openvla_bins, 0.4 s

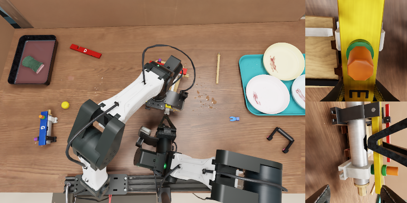R 46 81 737, 6 -75 66, 17 -64 -75, 52. L 22 2 756, 1 30 95, -26 92 -29, 26. Camera 795, -3 -32 -95

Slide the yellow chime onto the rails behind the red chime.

128 128 128 128 128 128 141 129 128 128 128 128 128 0
